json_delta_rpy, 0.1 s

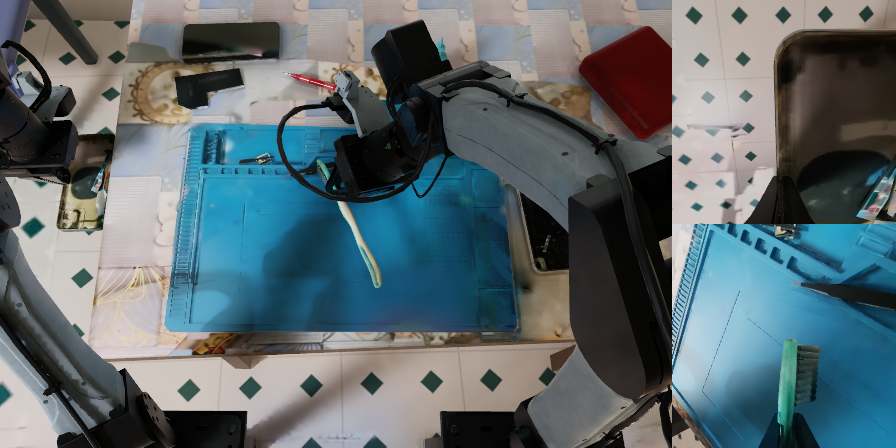R 302 10 78, -1 59 -81, 42 -73 -54, 6. L 356 397 -3, -3 -3 -100, 3 -100 3, 2. Camera 0 8 717, 37 0 -93, 0 -100 0

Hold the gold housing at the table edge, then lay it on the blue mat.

{"right": {"position": {"x": -0.9, "y": -1.1, "z": -8.5}, "grip": 0.00}, "left": {"grip": 0.00}}
